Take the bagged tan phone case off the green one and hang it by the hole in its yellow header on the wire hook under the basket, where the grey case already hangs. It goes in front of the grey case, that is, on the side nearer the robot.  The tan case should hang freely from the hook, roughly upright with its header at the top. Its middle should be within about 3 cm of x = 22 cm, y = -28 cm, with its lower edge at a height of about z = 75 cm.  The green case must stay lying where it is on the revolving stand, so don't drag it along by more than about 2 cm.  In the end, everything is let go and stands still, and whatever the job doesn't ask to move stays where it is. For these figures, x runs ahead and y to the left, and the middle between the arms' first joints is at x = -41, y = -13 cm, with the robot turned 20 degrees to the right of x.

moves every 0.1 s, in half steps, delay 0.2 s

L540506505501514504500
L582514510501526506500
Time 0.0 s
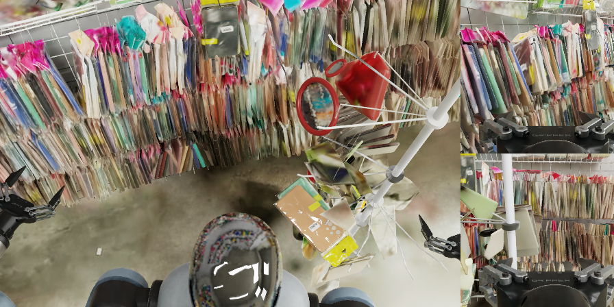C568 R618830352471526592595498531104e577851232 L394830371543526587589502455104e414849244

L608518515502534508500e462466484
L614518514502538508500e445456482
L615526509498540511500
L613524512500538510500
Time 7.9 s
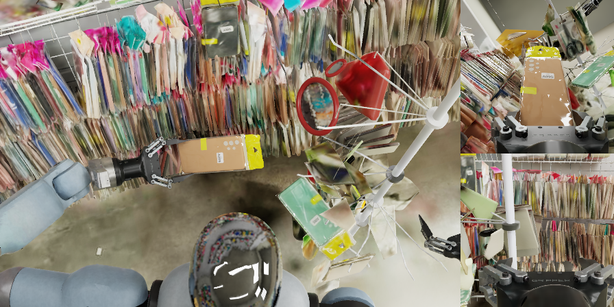C568 R618830352471526592595498531104e577851232 L478849389594516530518552416083e363792302

L503486522507472476490
L509484523507472476490
L513484520507474476490
L515486521508472474490
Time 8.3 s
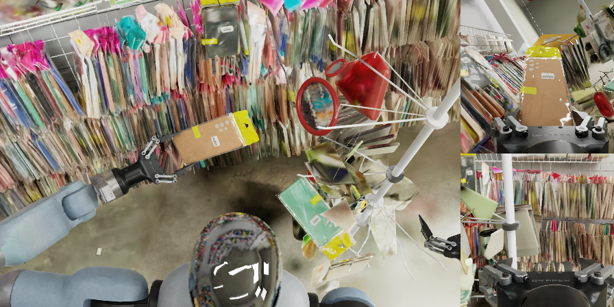C568 R618830352471526592595498531104e577851232 L476846395587498550543552426083e363796301

L518486525508472474490
L522486524507474474490
L521482528509472475490
L524480534509472475490e544604494
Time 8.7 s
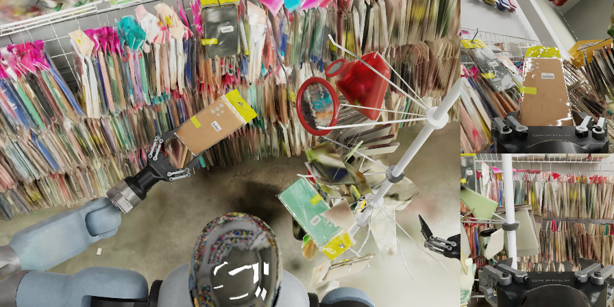C568 R618830352471526592595498531104e577851232 L479843400573479565566547441083e367809303

L524478536508472474490e556610492
L521476540508470474490
L524476542509472475490
L526470545509472475490
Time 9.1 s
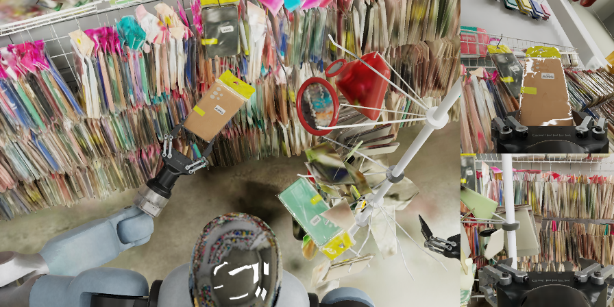C568 R618830352471526592595498531104e577851232 L484838407554463576583537459083e376829303

L525468550509470475490
L528462551510470473490
L529462555511472475490e623582520
L529460557509472475490e630570524
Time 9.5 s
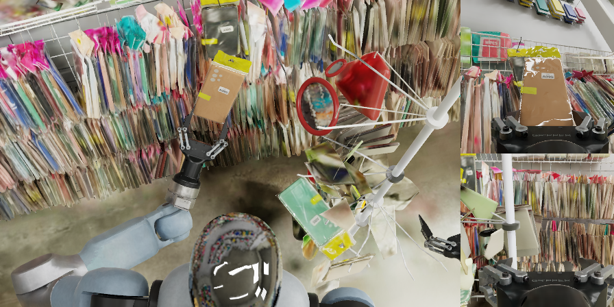C568 R618830352471526592595498531104e577851232 L490832416530450582595523480083e395848306

L524458560509470475490
L526460554509474477490
L524462552508478482490
L511480532502486491490
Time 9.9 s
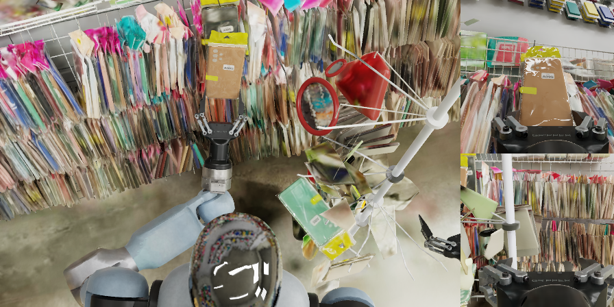C568 R618830352471526592595498531104e577851232 L496824426504441581600507500083e419861312

L499494515500494498490
L493502504
L494500501
L496500501
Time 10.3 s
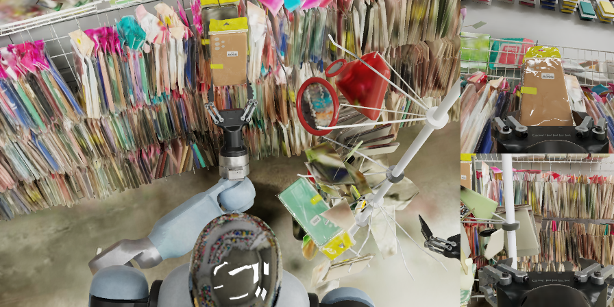C568 R618830352471526592595498531104e577851232 L499820431494439579600501508083e431863317

L496500501
L494500501
L494500501
L496500501
L496500501
L494500501
L494500501
L496500501
L494478499
L493458495
L493446495
L492448500502502498490
L491456506
